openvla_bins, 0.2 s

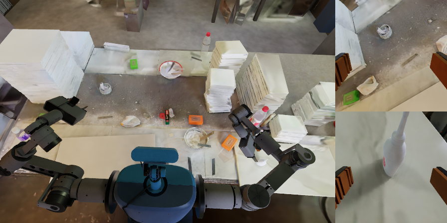R 514 250 1017, 60 73 34, -47 66 -58, 68. L -434 -38 862, 3 -30 95, 82 55 15, 68. Camera 1084, 1 -53 -85

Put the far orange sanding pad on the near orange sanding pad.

125 124 127 120 99 129 255 128 128 128 128 128 128 255
